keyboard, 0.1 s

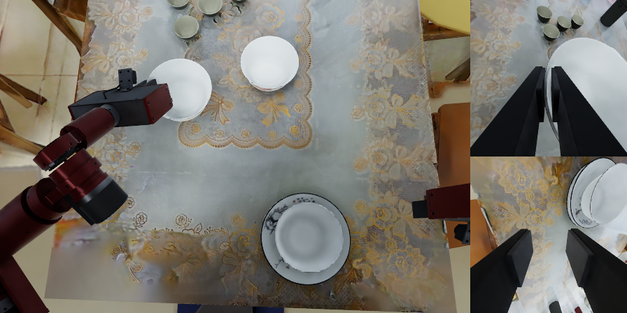R 314 616 58, -34 94 2, -94 -34 3, 36. L -191 643 303, 22 72 66, 96 -26 -3, 6. Camera 787, -3 97 24, 100 3 0

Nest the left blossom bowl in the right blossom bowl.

L> d11 r2 s8 e2 x6
